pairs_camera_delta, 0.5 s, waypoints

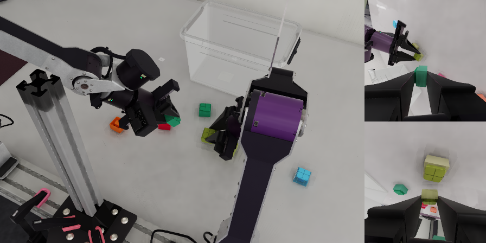R 71 33 878, -59 24 77, -30 82 -49, 31. L -23 -11 810, 63 29 72, -73 52 44, 20. Camera 735, 0 -64 -76

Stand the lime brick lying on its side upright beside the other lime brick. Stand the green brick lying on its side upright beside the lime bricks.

R: position x=-3 y=+8 z=+23 rotation rx=-6.8 ry=+0.7 rz=+11.0 grip=-31 | L: position x=+15 y=-2 z=-2 rotation rx=+6.1 ry=+4.5 rz=+3.4 grip=-20
